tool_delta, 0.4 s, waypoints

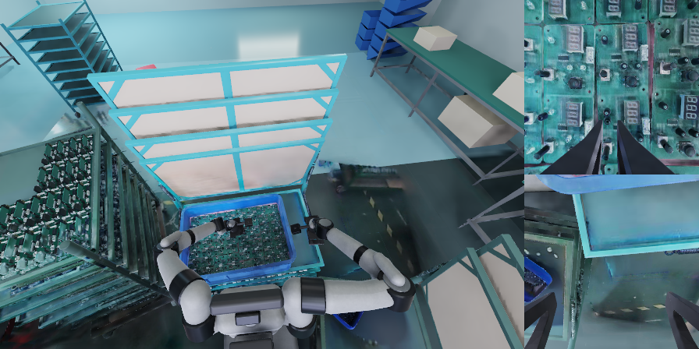R 227 1006 408, 2 100 3, -7 -3 100, 89. L -130 1179 497, 43 90 6, 13 1 -99, 11. Camera 1218, -1 79 62, 100 2 0

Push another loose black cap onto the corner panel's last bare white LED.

R500500500 L495496519502501498499
